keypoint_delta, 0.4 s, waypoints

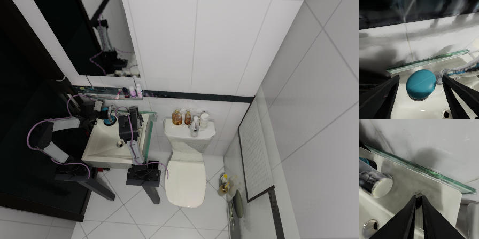R -341 1146 780, -29 68 67, 92 -1 40, 11. L -538 1059 788, 26 58 77, 95 0 -32, 82. Camera 1302, 0 83 56, 100 0 0

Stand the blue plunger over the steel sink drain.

R499499502504499503496498499 L500500500496500502504500499
